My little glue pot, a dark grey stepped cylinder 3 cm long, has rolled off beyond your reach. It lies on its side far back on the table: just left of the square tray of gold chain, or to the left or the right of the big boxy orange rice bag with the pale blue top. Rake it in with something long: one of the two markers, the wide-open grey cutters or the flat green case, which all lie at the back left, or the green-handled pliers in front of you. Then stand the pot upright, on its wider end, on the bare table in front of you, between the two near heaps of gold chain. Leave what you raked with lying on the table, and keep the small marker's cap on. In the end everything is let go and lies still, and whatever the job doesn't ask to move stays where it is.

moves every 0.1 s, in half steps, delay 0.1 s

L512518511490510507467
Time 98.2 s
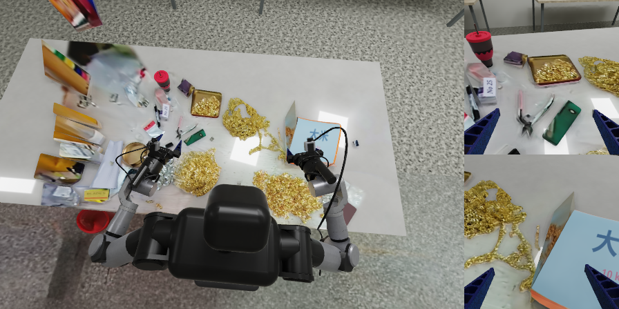C572 R583752340485557581598500519104e603724223 L425754353533526591594497467103e385721228

L526536522479520516467
L528540529478524520480
L529540527478524520500
L525542526477522522500
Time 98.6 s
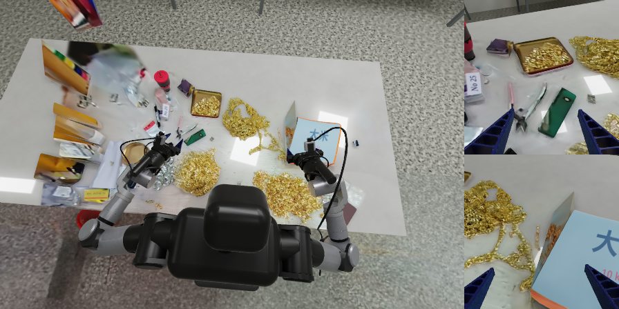C572 R583752340485557581598500519104e603724223 L431762358542545579588502452071e379711244

L526540528478524520500
L526542528478524520500
L522542529478522520500
L526538530477522519500
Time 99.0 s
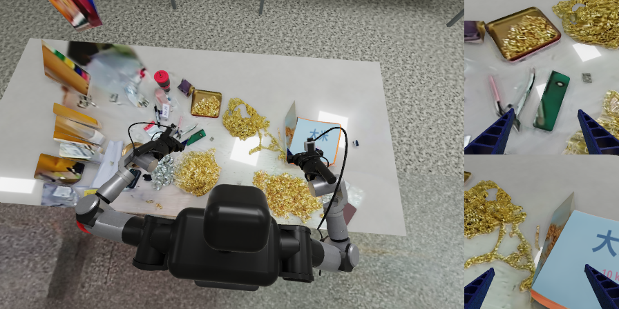C572 R583752340485557581598500519104e603724223 L436770362546561564579505439071e379704261

L526538530477522519500
L528536532479522519500
L526538530479522519500
L526538530478522518500
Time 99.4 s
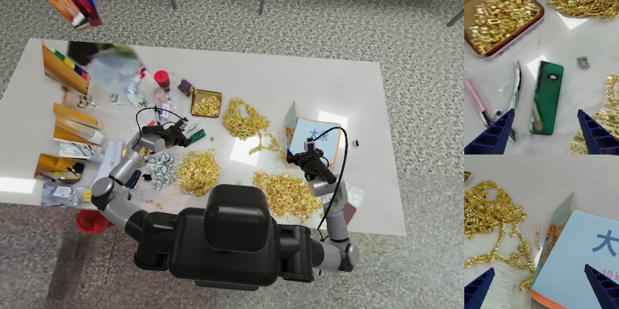C572 R583752340485557581598500519104e603724223 L442778367546577544566504425071e389707278

L525538529479518516500
L513522521488510510500
L507522513496502504500
L506530508
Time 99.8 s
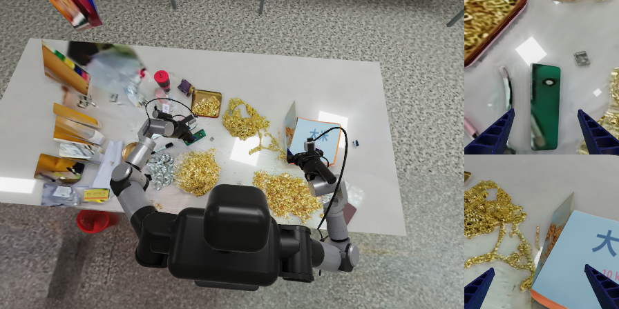C572 R583752340485557581598500519104e603724223 L447785372542586530557501418071e403709291

L510532504
L504522507499502501500
L504518507
L506514505
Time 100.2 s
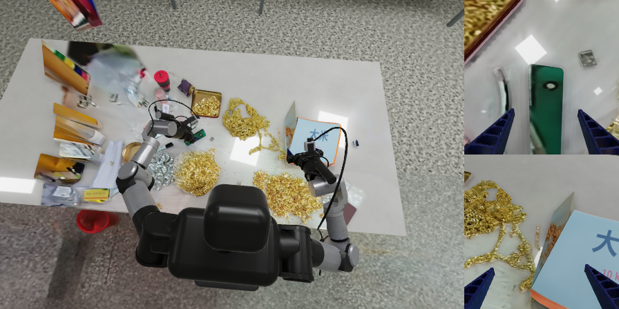C572 R583752340485557581598500519104e603724223 L448790373542586529556500417071e407711292

L503514503
L504514504
L504514504
L504510504
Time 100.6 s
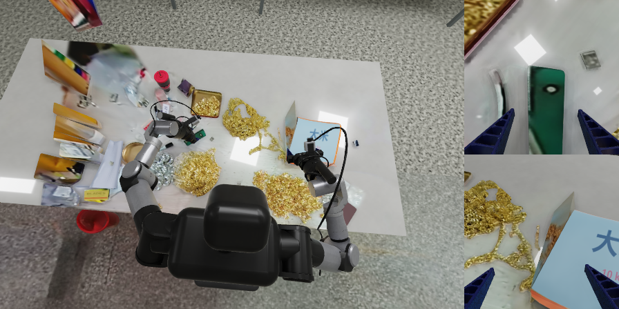C572 R583752340485557581598500519104e603724223 L449793374542586528556500417071e410712293

L500504503
hold
hold
hold
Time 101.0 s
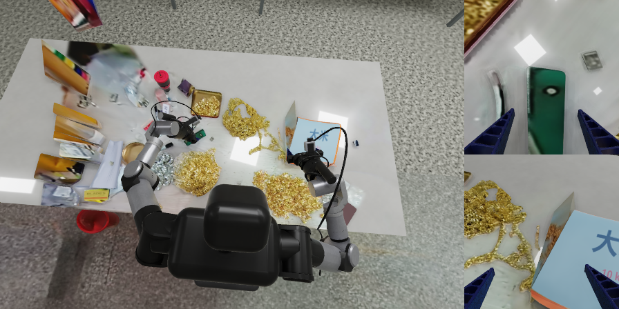C572 R583752340485557581598500519104e603724223 L449794374542586528556500417071e411712294

L501512501
L503520503
L503522500
L500510503
L500508503499500501500
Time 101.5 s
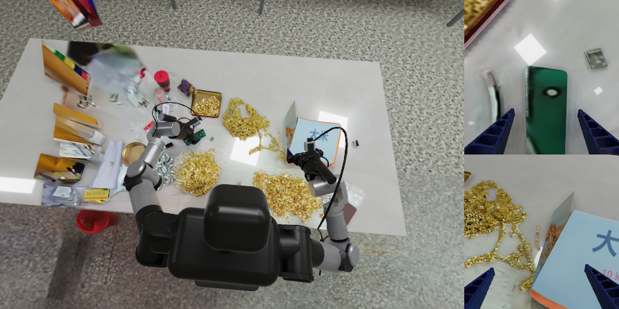C572 R583752340485557581598500519104e603724223 L450798374541587528556500417071e413714294

L501510501
L501514499
L500516500
L501512501
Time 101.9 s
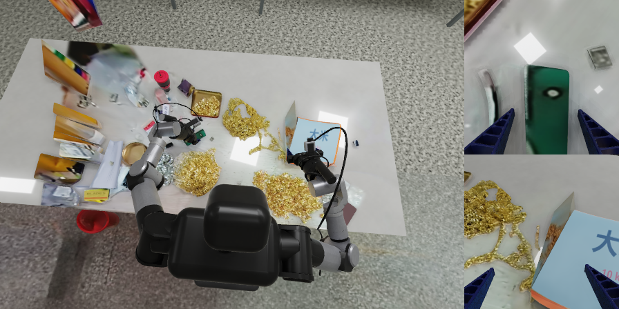C572 R583752340485557581598500519104e603724223 L450800374541587528556500417071e415714295

L501504501500498500460
L501500501500498500460
L500500500500500500460
L499502499500500500460
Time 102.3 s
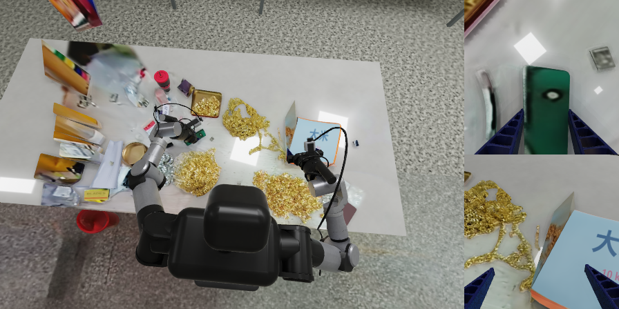C572 R583752340485557581598500519104e603724223 L450801374541587528556500417048e417715295

L499502499500500500460
L499502499500500500460
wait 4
L500472500497492500490
L500442500493484502490
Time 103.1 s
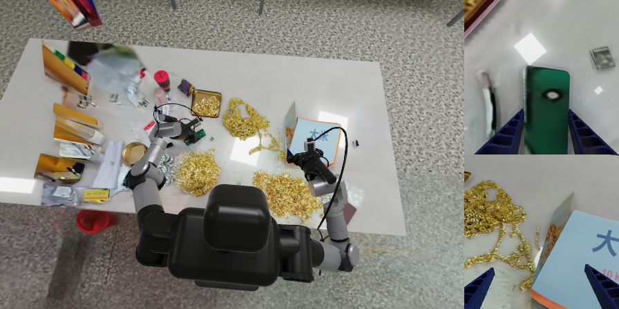C572 R583752340485557581598500519104e603724223 L450801374540587528558500418048e416714295

L504422504493484502490
L514422500492480500490
L516424498492476500490
L514450497496486502490
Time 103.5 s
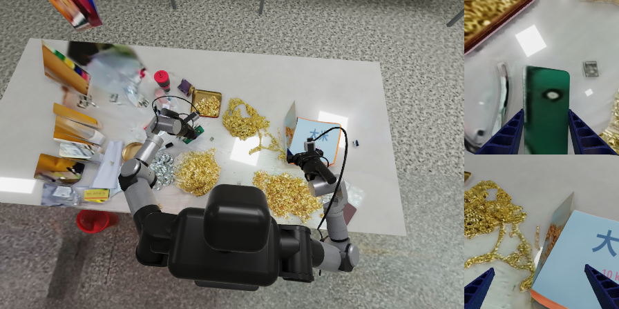C572 R583752340485557581598500519104e603724223 L450787374535589528571494430048e409709295

L521468492494484503490
L528474482489472503490
L540470480489470500490
L540476480487470502490
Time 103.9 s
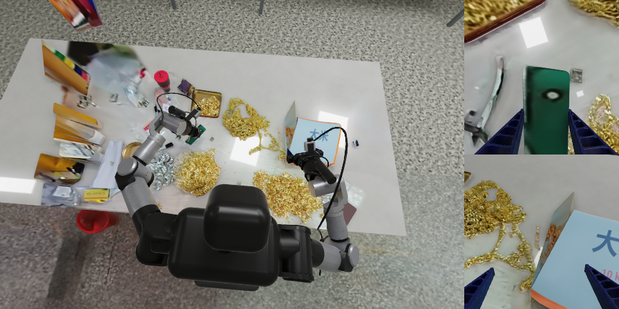C572 R583752340485557581598500519104e603724223 L454781371529592527583491445048e408706296

L540480478487470502490
L545480479487470502490
L540482478489470503490
L542480479489470503490
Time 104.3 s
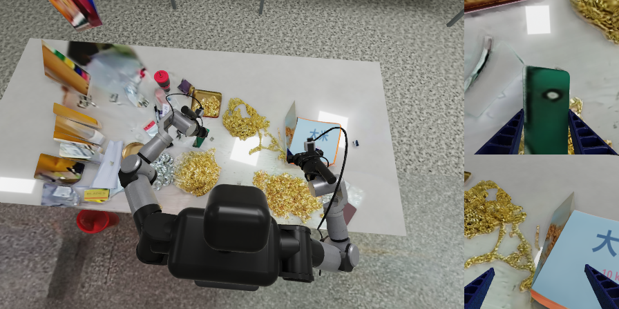C572 R583752340485557581598500519104e603724223 L461777366521595524594487469048e412704298

L540480478487470502490
L542480479487468502490
R470498494504494501466 L535482483490472502490
R440496490509488505466 L529484486492478500490
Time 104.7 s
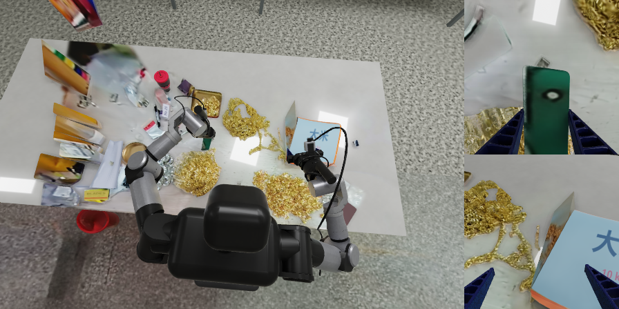C572 R582751340484556581598499520097e602725222 L469774360514597518599487493048e418704301

R426498488510486507480 L522486488493478502490
R427498487511486505500 L526486486493478502490
R426498485511484505500 L526484486492478500490
R429498485509486505500 L525484488490478502490
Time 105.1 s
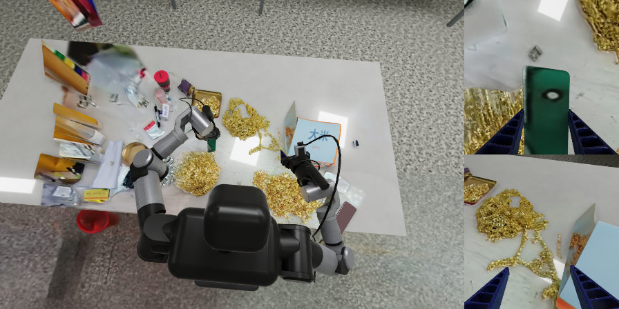C572 R566750338472548583595501531071e598728218 L475772356510599514598488513048e424703303

R427498487509486505500 L526484486490478502490
R425498487510486507500 L529486486492478500490
R427498487510486507500 L526486486492478500490
R427498487510486507500 L526486486492478500490
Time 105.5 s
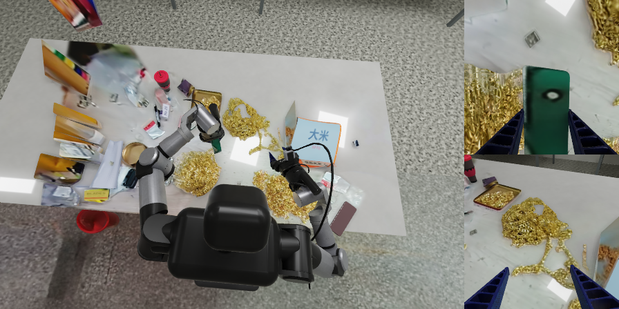C572 R551750335462541583591502540071e594731215 L480770353507599508595491530048e429702305

R427498487511486505500 L528484485492478500490
R429498485510486504500 L528484485492478500490e523478511
R429496485509486505500 L526484486492478500490e523474511
R426496485510486507500 L522486491493478504490
